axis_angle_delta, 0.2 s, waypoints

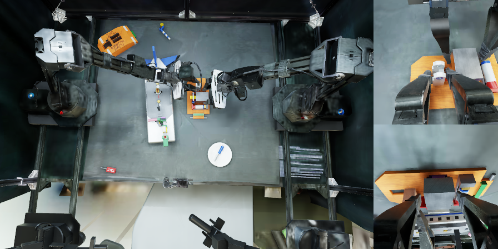R 43 -88 39, -2 39 -92, -100 -3 1, 51. L 89 -49 47, 3 -82 -57, -100 -3 -1, 19. Camera -248 -16 963, 18 0 -98, 3 -100 0

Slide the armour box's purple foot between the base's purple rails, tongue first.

right position: 0.0 -2.6 4.8; rotation: 0.07 -0.44 0.90 14.4
left position: 0.2 0.1 0.5; rotation: -0.18 -0.10 0.98 0.2; gripper: 3.1
